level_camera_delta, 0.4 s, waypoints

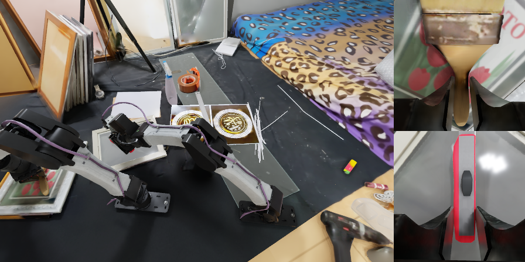R -318 692 452, -65 66 38, 50 0 87, 28. L -611 672 301, -24 91 33, 79 -1 61, 20. Camera 722, 0 79 61, 100 0 0

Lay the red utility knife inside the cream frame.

R500500500499500499517 L500500500500501500521
